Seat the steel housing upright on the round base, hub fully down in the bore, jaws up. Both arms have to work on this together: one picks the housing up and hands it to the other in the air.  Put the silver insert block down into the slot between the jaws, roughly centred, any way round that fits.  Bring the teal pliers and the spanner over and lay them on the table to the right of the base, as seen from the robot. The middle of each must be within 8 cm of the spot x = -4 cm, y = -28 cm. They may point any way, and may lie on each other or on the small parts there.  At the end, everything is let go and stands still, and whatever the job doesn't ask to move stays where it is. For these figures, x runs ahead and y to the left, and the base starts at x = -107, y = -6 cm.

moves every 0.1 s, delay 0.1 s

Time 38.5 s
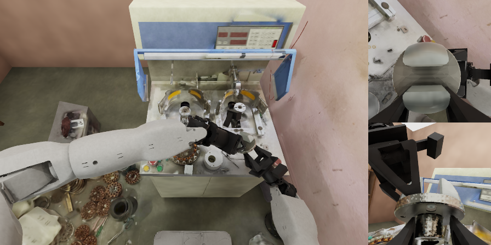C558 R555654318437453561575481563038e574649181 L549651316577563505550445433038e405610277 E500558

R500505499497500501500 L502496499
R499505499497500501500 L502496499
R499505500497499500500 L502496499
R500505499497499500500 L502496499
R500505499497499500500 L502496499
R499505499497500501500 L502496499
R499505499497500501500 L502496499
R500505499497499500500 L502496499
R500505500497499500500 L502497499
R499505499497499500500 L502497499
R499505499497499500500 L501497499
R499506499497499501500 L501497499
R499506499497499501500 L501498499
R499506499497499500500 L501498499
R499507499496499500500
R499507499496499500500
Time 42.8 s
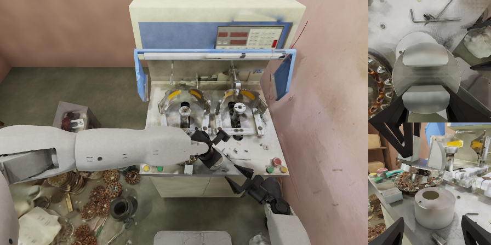C558 R546693306427501568568498573064e570647172 L525680315532594512561489421038e406601285 E500558

R499510493495499500500 L491509510504498503490
R499510493495499500500 L492506509504499503490
R499509492496499500500 L492503509503499503490
R499510492496500500500 L493501509503499503490
R499510493496500500500 L492501510503498503490
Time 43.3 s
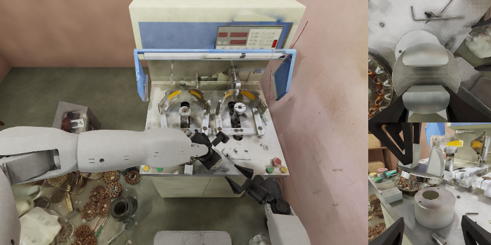C558 R546693306427501568568498573064e570647172 L525682315531594512561490421038e406602284 E500558

R498510493495499500500 L492501510503498503490
R499510492495499500500 L491501511503498503490
R498509492496499500500 L492501510503498502490
R498510492496499500500 L492501510503499502490
R498510493496499500500 L492501510503499503490
R499510493495499500500 L491501511503498503490
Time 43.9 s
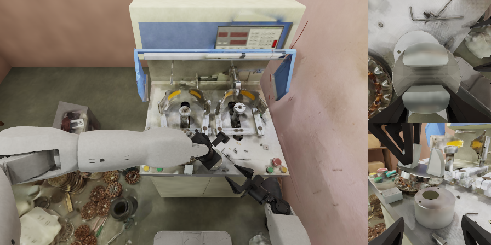C558 R546693306427501568568498573064e570647172 L525682314532594511561489421038e406602284 E500558

R499509493495500500500 L490501512503498503490
R499509492496500500500 L491501511503498503490
R498510492496499500500 L491501510503498503490
R498510492495499500500 L491501511503498503490
R498510493495499500500 L492501510503499503490
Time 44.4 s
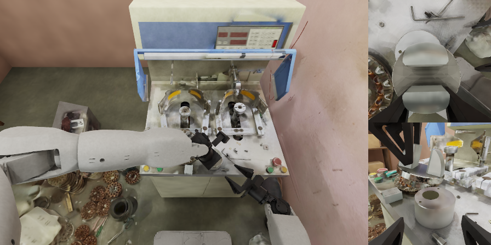C558 R546693306427501568568498573064e570647171 L525682315531594512561490421038e406602285 E500558

R499510493496499500500 L492501510503499503490
R499510493496499500500 L493502512503498502490
R498509493496499500500 L494504515503498501490
R498509493495499500500 L496505517503498500490
R499510493495500500500 L495505518503498501490
R499510492496500500500 L495504515503498501490
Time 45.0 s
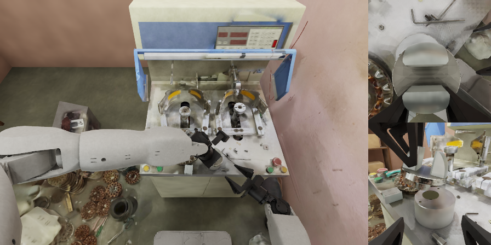C558 R546693306427501568568498573064e570647171 L526683317533594511561488422038e407602285 E500558

R498510492496499500500 L495502512503498502490
R498510493496499500500 L494501511503498502490
R499510493495499500500 L493501510503499502490
R499509493495499500500 L492501510503499502490
R498509493496499500500 L492501511503498503490
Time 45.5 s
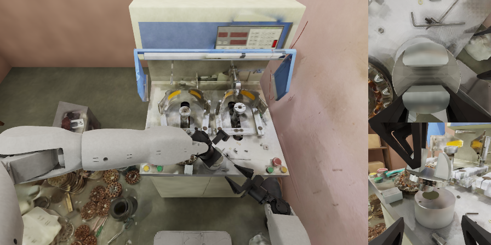C558 R546693306427501568568498573064e570647171 L527683317534593511560487421038e407603285 E500558

R498510492496499500500 L491501511503498503490
R499510493496499500500 L491501511503498503490
R499510493495500500500 L492501510503498502490
R499509493495500500500 L492501510503498502490
R498509492496499500500 L492501510503498502490
R498510492496499500500 L492501510503498503490
R498510493496499500500 L491501510503498503490
R498510493495499500500 L492501510503498502490
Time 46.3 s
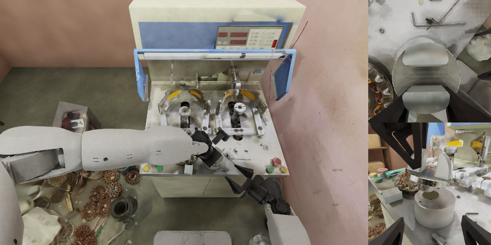C558 R546693306427501568568498573064e570647171 L527683318534593512561488422038e407603285 E500558

R499509493495499500500 L492501510502499502490
R499509493496499500500 L492501510502499502490
R499510493496499500500 L491501511503498503490
R499510492496500500500 L490501512504498503490
R499510493495500500500 L491501511504498503490
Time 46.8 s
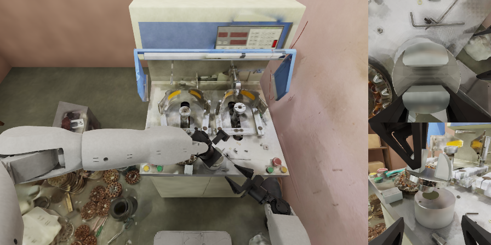C558 R546693306427501568568498573064e570647171 L527684317534593511561487422038e407603285 E500558

R498510492495499500500 L492500510503498503490
R498509493496499500500 L491500510503498503490
R498509493496499500500 L492501510503499502490
R499510493496499500500 L492500509503499502490
R498510492496499500500 L492500510503498503490
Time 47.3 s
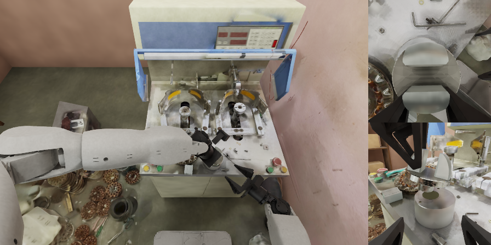C558 R546693306427501568568498573064e570647171 L527684317535593511560487421038e407603285 E500558

R498510493495499500500 L491501511503498503490
R499509493495499500500 L491501510503498503490
R499509493496500500500 L492500509503499502490
R499510492496500500500 L492500510503499503490
R498510492496499500500 L492500510503498502490
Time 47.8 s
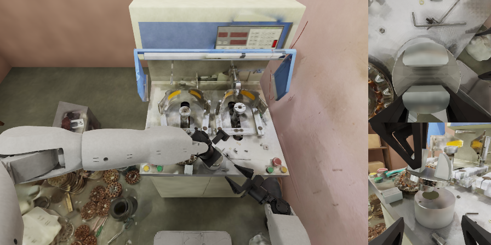C558 R546693306427501568568498573064e570647171 L527684317534593511561487422038e407603285 E500558

R498510493495499500500 L492501510503498503490
R498510493495499500500 L492501510503498503490
R498509493496499500500 L492500510503498502490
R499510493496499500500 L492500510503499502490
R499510492496499500500 L492500510503499502490
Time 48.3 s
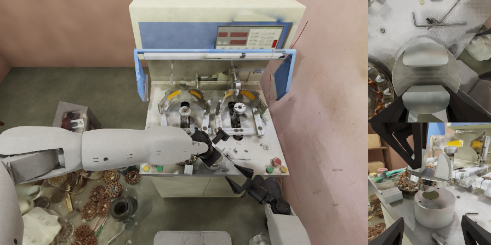C558 R546693306427501568568498573064e570647171 L527684317534593511561487422038e407603285 E500558

R498510492495500500500 L492501510503498503490
R499509493495500500500 L491501511503498503490
R498510493496499500500 L491501510503498503490
R498510493496499500500 L492500509503498502490
R499510492496499500500 L492500510503498502490
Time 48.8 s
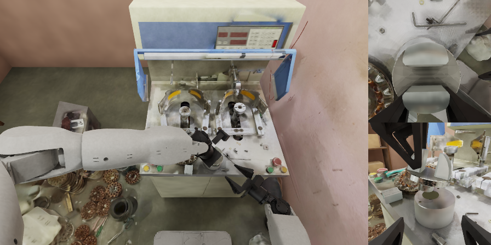C558 R546693306427501568568498573064e570647171 L527684318534593511561487422038e408603285 E500558

R499509492495499500500 L490505512503498503490
R498509493495499500500 L489509514504497504490
R498509493496499500500 L489512514504496504490
R499510493496499500500 L489513513504496504490
R499510493496500500500 L491511510503498503490
R499510493495500500500 L492510511504499503490e501508494
R498510492495499500500 L494507513504498502490e502508494
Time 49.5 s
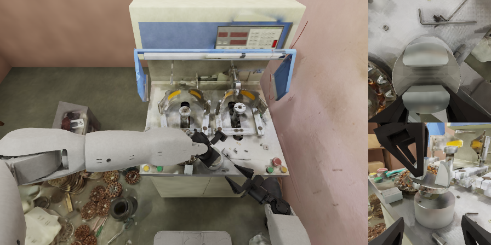C558 R546693306427501568568498573064e570647171 L526688320533594513562489423038e409605284 E500558

R498509493496499500500 L493508513503498503490
R498510493496499500500 L492507510504499502490
R498510493496499500500 L491506509507499501490
R498510492495499500500 L490505508510498498490
R499509492495499500500 L488505506512498497490
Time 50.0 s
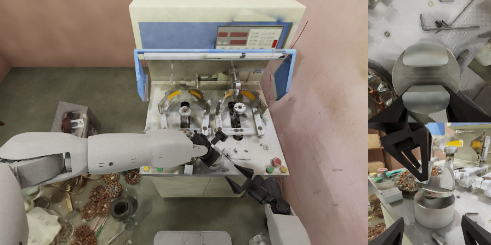C558 R546693306427501568568498573064e570647171 L527690320536592518562491422038e408608281 E500558

R499509492496499500500 L487505505513498497490e485513476
R498510493496500500500 L487504505512498497490e486516473
R499510493496500500500 L489508505508497499490
R498510493495499500500 L489510506505497501490
R498510493495499500500 L491508510504498502490
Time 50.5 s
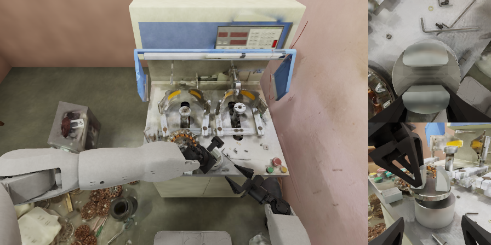C558 R546693306427501568568498573064e570647171 L525693319542586528562495422038e404612274 E500558

R498509493496499500500 L492507511504498502490e500509489
R499510492496499500500 L492506510504498503490e500511488
R498510492496499500500 L492505507504498503490
R498510493495499500500 L491504507503498503490
R499509493495499500500 L490503508503498503490
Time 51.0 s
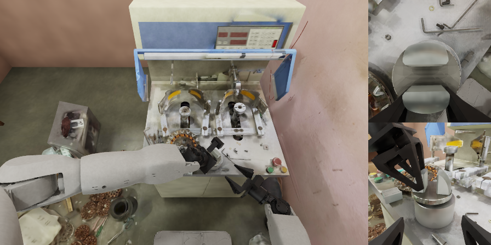C558 R546693306427501568568498573064e570647171 L526694319543586529562496421038e404615272 E500558

R499509493496500500500 L490503508503498503490
R499510492496500500500 L490503508503498503490
R498510493496499500500 L490503508503498503490
R498510493495499500500 L490503508503498503490
R499510493495499500500 L491502507502498502490
R498510492496499500500 L492502506502498502490
R498510492496499500500 L494502506
R499509493496499500500 L494501506
R499509493495499500500 L494501506
R498510493495500500500 L494501506
R499510493496500500500 L494501506
R498510492496499500500 L493501505
R498509493496499500500 L494501505
R498510493495499500500 L495501505
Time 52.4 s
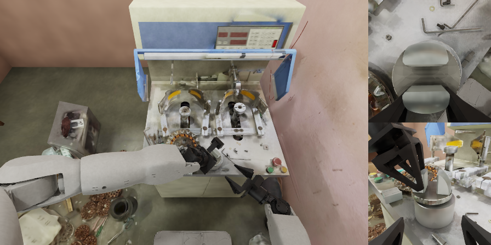C558 R546693306427501568568498573064e570647171 L526694320543585530562497422038e404615271 E500558

R499510493495499500500 L496501505
R499510492496499500500 L496500505
R498510492496499500500 L495500505
R498509493496500500500 L495501505
R499509493495500500500 L496500504
R498510492495499500500 L496500504
R498509493496499500500 L495500505
R499510493496499500500 L495501505
R499510493496499500500 L496500504
R498510492495499500489 L496500504501499501515
R498509493495499500489 L496500505501499501515
R498510493496499500494 L496500504501499501514
R499510493496500500500 L496504499
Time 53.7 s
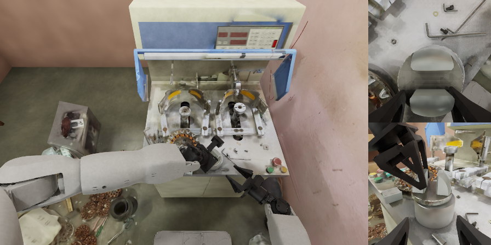C558 R546693306427501568568498573053e570647171 L526692322543584532563498422051e404615271 E500558

R499510492496500500500 L495506497
R498510492495499500500 L495506497
R498509493495499500500 L495506496
R510507487494500498500 L490494492
R520506482493500497500 L485482488
R530505477492501496500 L477474489499499502500
R534506475492501496500 L472474492498497502500
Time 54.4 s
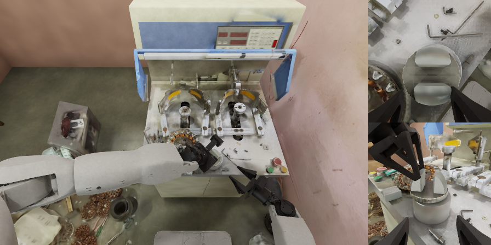C558 R553691304428505569569498572053e573645168 L523686320542584534563499423052e400613270 E500558

R529505475492501496500 L473477494498496502500
R527504476492500496500 L471486501498493503500
R528503476492500496500 L468493508497490503500
R528504477492500497500 L468496513497488503500
R525505479492501497500 L467499512496488503500
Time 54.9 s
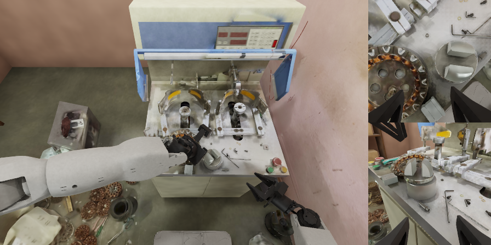C558 R569688296431514571571498570053e580641160 L509675327534585540575501434052e391608267 E500558

R519506480492500497500 L467502511496488503500e489490496
R516506482493500498500 L469502510496489502500e490490497
R508508486494500499500 L468500513497487502500
R502509490495500500500 L465501514498485502500
R499509492496500501500 L473504508498489502500
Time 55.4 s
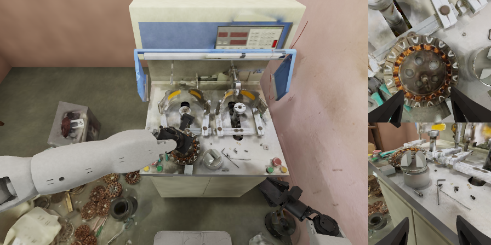C558 R576687292432519571572498569053e583638156 L494672337522586545588502453052e387605265 E500558

R499508493496500501500 L471510502496488502500
R499509493495500501500 L468512501495484501500
R499509492495499500500 L465515500496481500500
R499509492496499500500 L464517498497481501500
R499509492496500500500 L466522493496482501500
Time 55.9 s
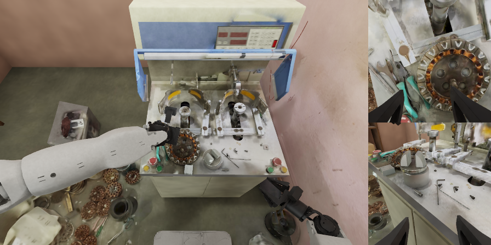C558 R576687292432519571572498569053e583638156 L479674342508587548598502481052e384604262 E500558

R499509493495500501500 L469522491496483500500
R499509492495500501500 L473525491496485499500
R499509493496499500500 L473521498498486500500e493474516
R499509493496499500500 L476514505500489501500e496481513
R499509492495500500500 L486506506500493501500
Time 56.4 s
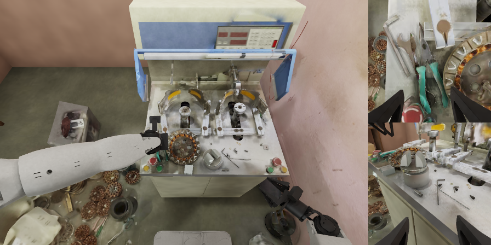C558 R576687292432519571572498569053e583638156 L467686339496589545600501507052e382600263 E500558

R499509492495500501500 L494509501499497500500
R499509493496500501500 L497513497e502504498
R499510492496500500500 L499516494
R499509492495500500500 L500517490
R499509492495499500500 L500514492
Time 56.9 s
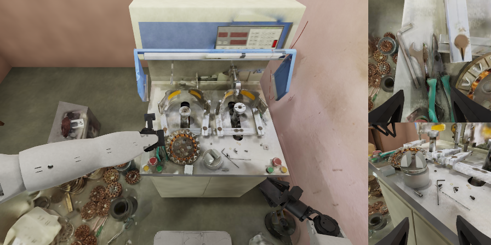C558 R576687292432519571572498569053e583638156 L464688342494589546599501511052e382599264 E500558

R499509492496499501500 L499513494
R499509493496500501500 L498514493498500501500
R499509493495500500500 L499514492
R499509492495500500500 L501511492
R499509492496499500500 L501507492
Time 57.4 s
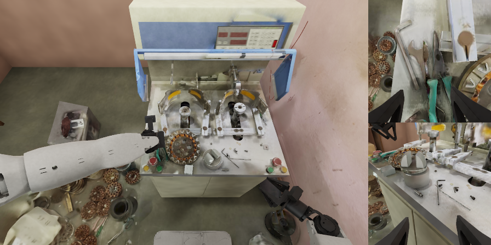C558 R576687292432519571572498569053e583638156 L464691342494589546599501511052e383600264 E500558

R499509492496499501500 L500506493
R499510493495500501500 L499506493
R499510493495500500500 L499505493
R499509492496500500500 L499505493
R499509492496500500500 L499506493
R499509492495500501500 L499506493
R499509492495499501500 L500505493
R499510492496499500500 L499505494
R500510493496500500500 L500506493
R500509493495500500500 L499506493
R499509493495500500500 L499505494
R499509492496500500500 L501509488497501499477
R499509492496500501500 L502511484496501499477
R499509492496499501500 L502511483496501499488
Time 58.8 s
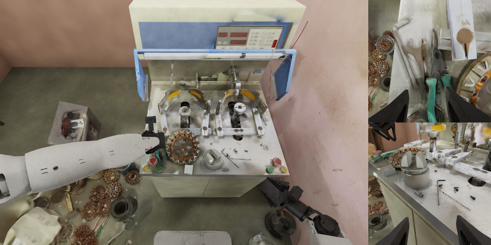C558 R576687292432519571572498570053e583638156 L465692341495589545599501511027e383601264 E500558

R499510492495499500500 L501508487497501500500
R500509493495500500500 L502506489
R499509493496500500500 L503506489497501499500
R499510493496500500500 L503508487497501499500
R499509493495500501500 L503508487497501499500
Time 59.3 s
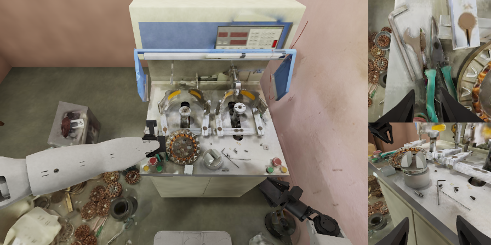C558 R576687292432519571572498570053e583638156 L465694338495590543599500510028e383601263 E500558

R499509492495499501500 L503508487497501499500
R499509492496499500500 L502506489
R499510492496500500500 L502504492
R500510492495500500500 L502503493
R499509493495500501500 L501503494
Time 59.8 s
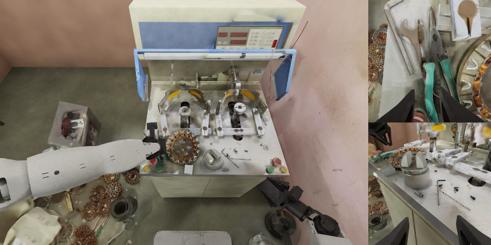C558 R576687292432519571572498570053e583638156 L466696336496591542600500510028e383602263 E500558

R499509493496500500500 L501503494
R499509493496500500500 L501503494
R499509492495499501500 L501503494
R499510492495499501500 L501503494
R500510493496500500500 L501502495
R499509493496500500500 L500501496
R499509492496500500500
R499509492495500500500
R499509492495500500500
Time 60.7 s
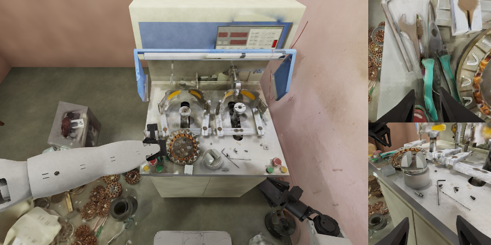C558 R576687292432519571572498570053e583638156 L466697334496591541600500510028e383602262 E500558

R499509492496499500500
R499510492496499501500
R500510493495500501500
R500509493495500500500 L500508498
R499509492496500500500 L499515496
R499509492496500500500 L498514495
R499510493495500501500 L498512497
R500510493495499501500 L500509501
R500509493496499500500 L499508502
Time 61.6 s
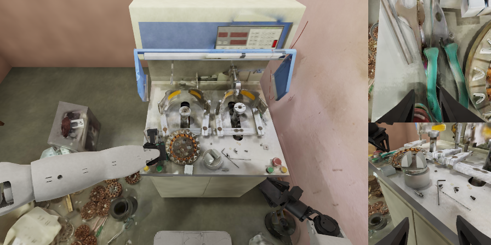C558 R576687292432519571572498570053e584638156 L465703332497591540600500509028e384604261 E500558

R499509492496500500500 L499507502
R499510492495500500500 L500508500e504508495
R499509492495500500500 L499509499e504508494
R499509493496500501500 L499512495
R499510493496500501500 L499511496
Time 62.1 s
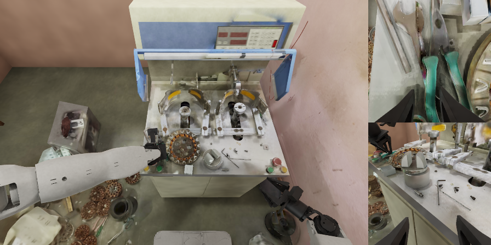C558 R576687292432519571572498570053e584638156 L466705334497591542600499510028e385606260 E500558

R499509493496500500500 L499510495
R499509492495499500500 L498508493
R499509492495499501500 L498507493
R500510493496500500500 L498507493
R499510492496500500500 L498507493
R499509492495500500500 L498507493
R499509493495500501500 L498507493
R499509493496500501500 L499506493
R499510493496500500500 L499506493
R499509492495499500500 L498506493
R499509492495499501500 L498506493
R499509493496500500500 L499506493
R500510493496500500500 L499506493
R499510492496500501500 L498506493
R499509492495500501500 L499506493498500500472
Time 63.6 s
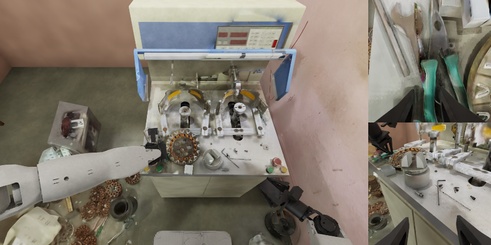C558 R576687292432519571572498570053e584638156 L466706335497590543599499510028e386607261 E500558

R499509492495500500500 L499506493498500500472
R499509493496500500500 L499505492498500500481
R499510493496500500500 L499506492498500500481
R499510492495499500500 L499506492498500501481
R499510492495499501500 L499506492
R499510493496500501500 L499506492
R499509493496500500500 L500505492
R499510492495500500500 L500506492
R499510492495500500500 L500506492
R499509493496500500500 L500506492
R499509493496499500500 L499505492
R499510492495499501500 L499506492
R499510492495500501500 L500506492
R499509493496500500500 L500506492
R499509493496500500500 L500505492
R499509492496500500500 L499505492
R499509492495500501500 L500506492
R499510493495499501500 L497503494498499500490
R499510493496499500500 L495499496498497500490
R499509493496500500500 L494491498498496500490
